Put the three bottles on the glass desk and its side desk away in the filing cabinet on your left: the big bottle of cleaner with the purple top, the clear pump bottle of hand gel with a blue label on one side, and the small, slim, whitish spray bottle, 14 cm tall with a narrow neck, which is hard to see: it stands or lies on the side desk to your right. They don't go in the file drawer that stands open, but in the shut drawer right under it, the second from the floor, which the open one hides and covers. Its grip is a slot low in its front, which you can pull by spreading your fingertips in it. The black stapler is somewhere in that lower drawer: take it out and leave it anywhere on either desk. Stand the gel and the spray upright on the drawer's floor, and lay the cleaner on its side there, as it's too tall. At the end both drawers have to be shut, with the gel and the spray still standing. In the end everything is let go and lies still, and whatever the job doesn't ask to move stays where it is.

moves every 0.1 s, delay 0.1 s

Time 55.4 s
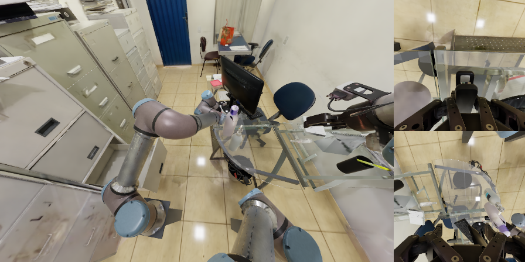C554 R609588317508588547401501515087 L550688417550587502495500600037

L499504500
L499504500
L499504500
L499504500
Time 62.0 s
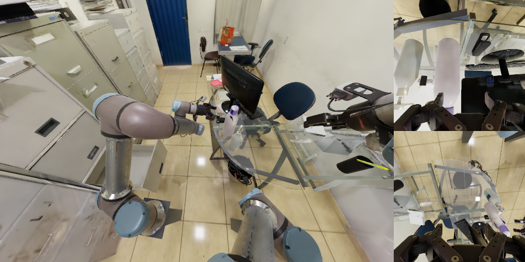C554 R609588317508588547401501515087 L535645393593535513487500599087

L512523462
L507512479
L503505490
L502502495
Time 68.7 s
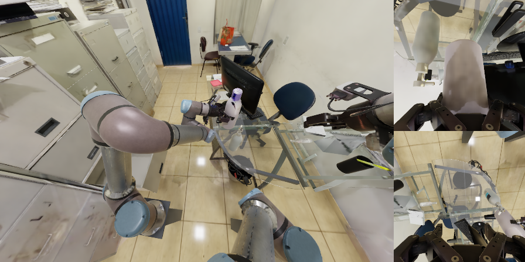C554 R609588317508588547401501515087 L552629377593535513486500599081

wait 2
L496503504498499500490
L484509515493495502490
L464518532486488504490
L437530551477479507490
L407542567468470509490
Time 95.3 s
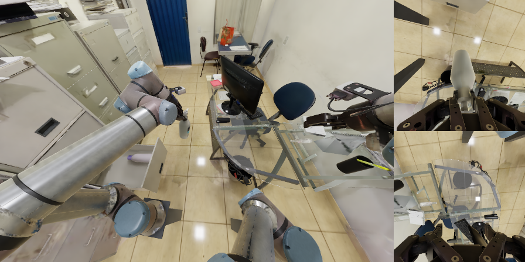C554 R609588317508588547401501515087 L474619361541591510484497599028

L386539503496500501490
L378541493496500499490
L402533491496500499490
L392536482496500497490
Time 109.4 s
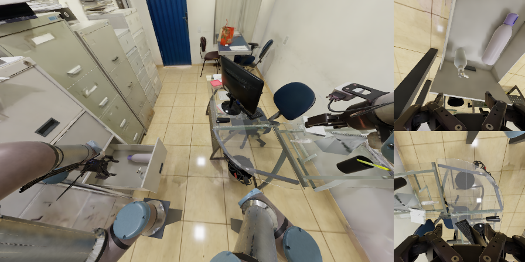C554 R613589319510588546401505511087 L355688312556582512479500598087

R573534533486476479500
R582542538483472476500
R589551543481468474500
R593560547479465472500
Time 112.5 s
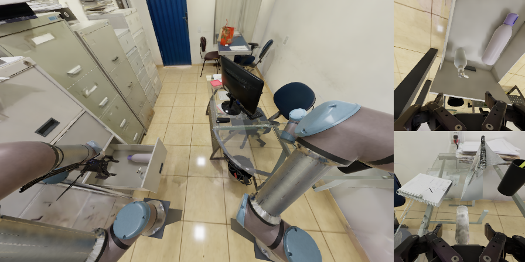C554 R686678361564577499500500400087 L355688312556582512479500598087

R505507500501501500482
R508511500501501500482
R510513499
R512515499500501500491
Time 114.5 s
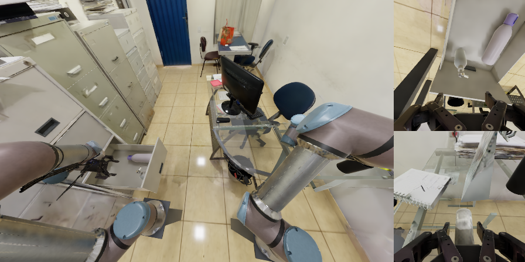C554 R696690361564577499499500400052 L355688312556582512479500598087

R500501499500500500460
R500501499500500500463
R500501499500500500463
R499501499500500500463
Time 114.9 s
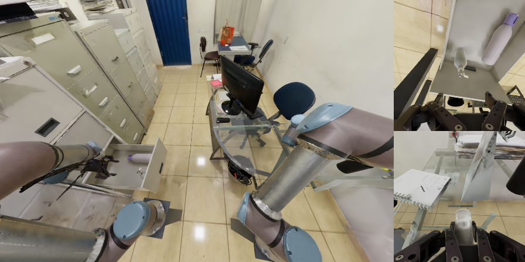C554 R696690361564577499499500400037 L355688312556582512479500598087

hold
hold
hold
hold
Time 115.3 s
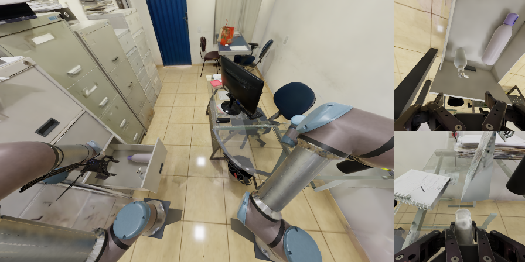C554 R696690360564577500499501400037 L355688312556582512479500598087

R495496500
R491490500
R478476501
R467461502
R456444503
R448434503
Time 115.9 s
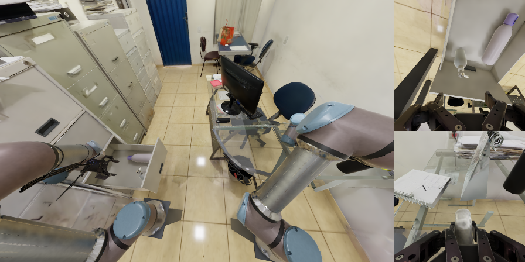C554 R692686360564577499499500400037 L355688312556582512479500598087

R442428502
R454442502
R452441501
R453442501
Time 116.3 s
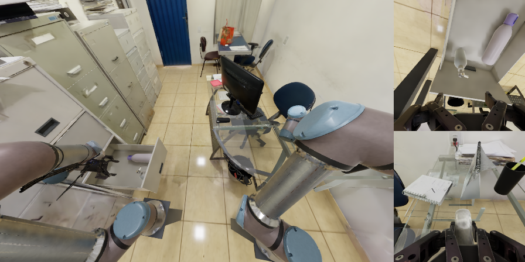C554 R680671361564577499499500400037 L355688312556582512479500598087

R450439501
R457446501
R464455501
R476469501
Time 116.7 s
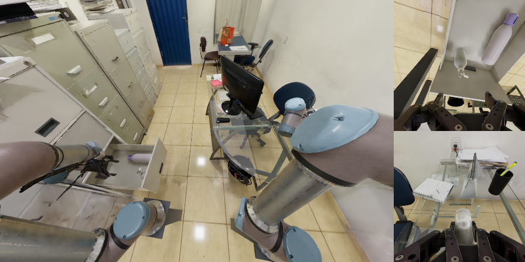C554 R669658361564577499499500400037 L355688312556582512479500598087

R485480501
R492487501
R496491502
R498494502
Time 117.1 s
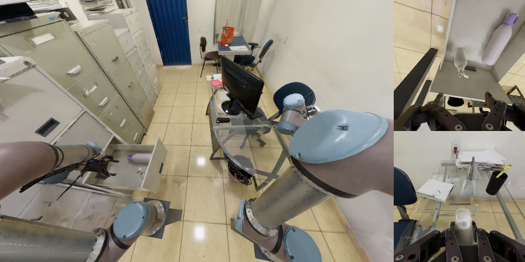C554 R664653360564577499499500400037 L355688312556582512479500598087

R500497501
hold
hold
R502502500
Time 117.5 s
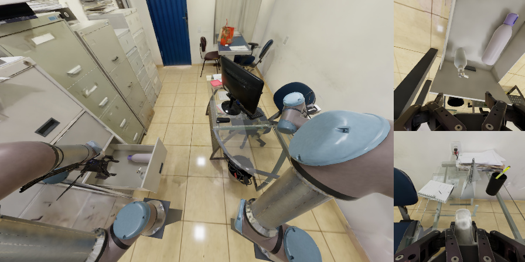C554 R663652361564577499499500400037 L355688312556582512479500598087

R502502500
R501502500
R501503499
R500502500
hold
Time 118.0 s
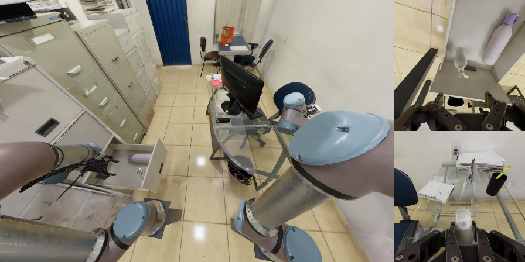C554 R664652361564577499499500400037 L355688312556582512479500598087

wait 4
R498502501
R492507504503501503490
R482515509507501507490
R468526515511501512490
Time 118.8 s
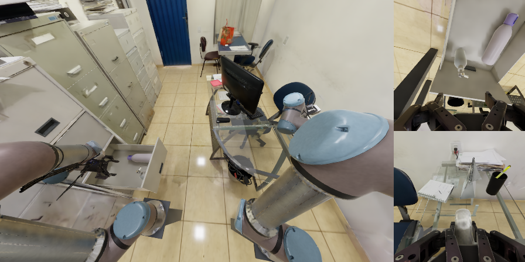C554 R663653361564577500498501400037 L355688312556582512479500598087

R454536520515502517490
R439542525519503523490
R424547528522505528490
R410548530524506533490
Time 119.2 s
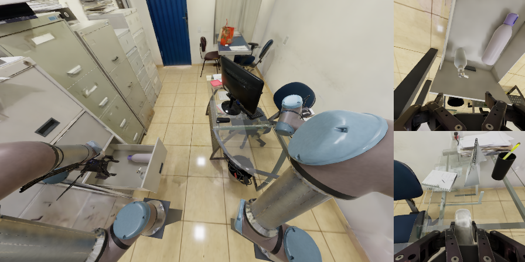C554 R654661366553584508496512401036 L355688312556582512479500598087

R396546530525508538490
R385541529524509542490
R376534526523510545490
R370525523520511548490
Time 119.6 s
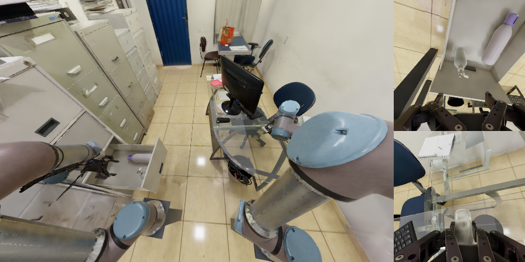C554 R630672373527593524484528405036 L355688312556582512479500598087

R399516516515509538490
R398508512513509539490
R397500507511509540490
R391493504509509544490
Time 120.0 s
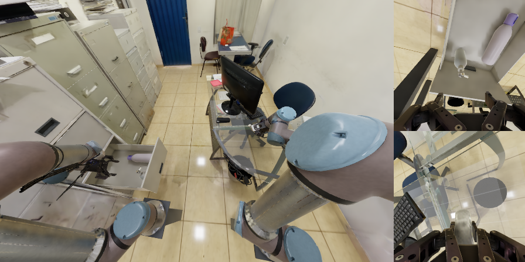C554 R603678377496593536465532412036 L355688312556582512479500598087

R387486500507509546490
R391480496505508546490
R400475493503507544490
R412473490502506540490
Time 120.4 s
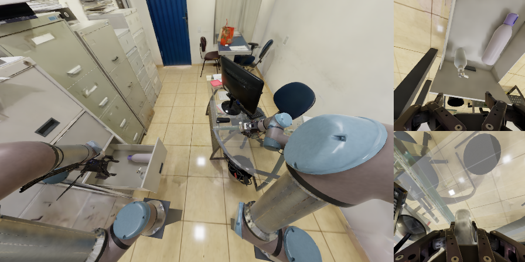C554 R577675378465583543448522417036 L355688312556582512479500598087

R426473489500505534490
R441476490500504528490
R458481492500502520490
R473487494500501513490
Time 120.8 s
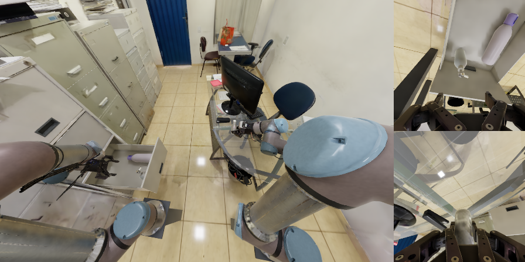C554 R558669376445569546440505420036 L355688312556582512479500598087

R484492496500501507490
R492495497500500504490
R496497498
R498498499
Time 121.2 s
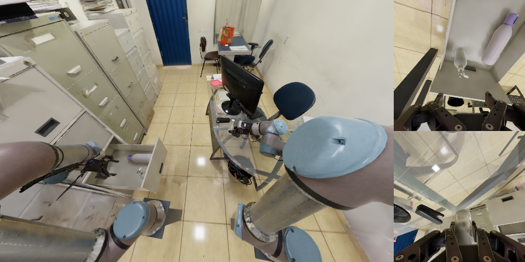C554 R553667374439565546439500420036 L355688312556582512479500598087

hold
hold
hold
L501500504
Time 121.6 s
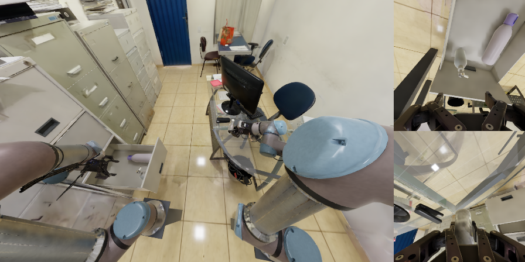C554 R553667374439564546440500420036 L355688312556582512479500598087

L503498514500502500500
L508495531499504501500
L515491552499508502500
L525487574498511503500
L539483594497514504500
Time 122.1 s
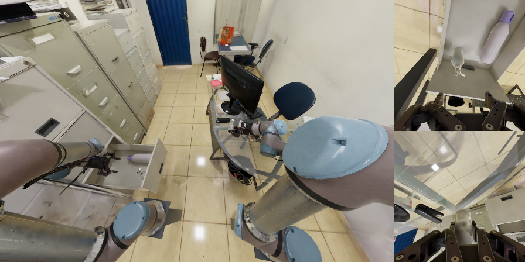C554 R553667374439564546440500420036 L356687318556583510482500598087

L556478612497516505500
L549482591498513504500
L566479600498515504500
L587475607498517505500
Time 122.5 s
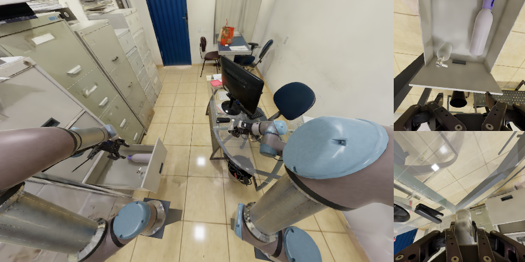C554 R553667374439564546440500420036 L366683342553585502494502600087

L574480586499514504500
L600475596499516504500
L578481569500512503500
L607476578500515504500
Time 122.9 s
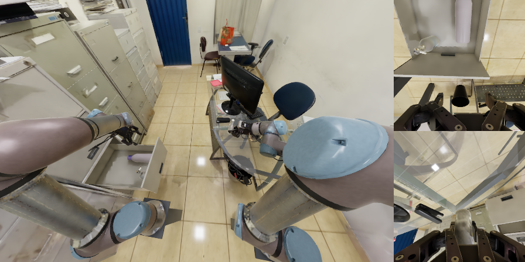C554 R553667374439564546440500420036 L385677365550586495506503600087

L584481558500511503500
L617475566500515503500
L593480549500511503500
L628474554500514503500
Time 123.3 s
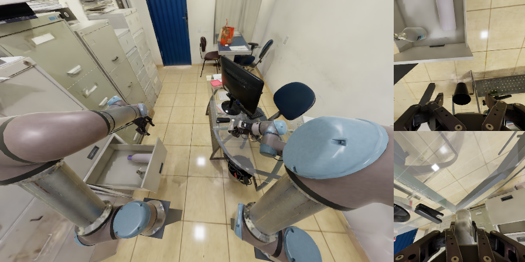C554 R553667374439564546440500420036 L408672381547588489517503598087

L601480539500511502500
L637473540501514503500
L608479527501511502500
L642472524501514502500
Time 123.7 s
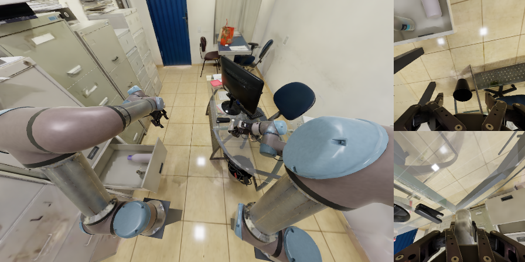C554 R553667374439564546440500420036 L435666393544589485527503596087

L611479515501511502500
L643473508501514502500
L610479503501510501500
L639473493501513501500
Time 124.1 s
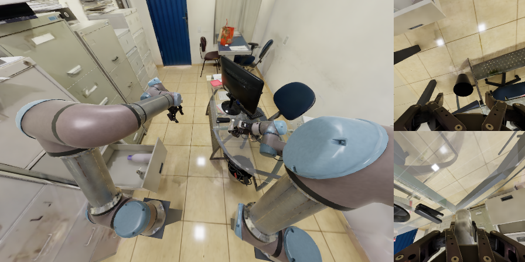C554 R553667374439564546440500420036 L465660398540590482537502593087

L606480492501510501500
L631474481501512501500
L600481483501509501500
L620476471501511501500
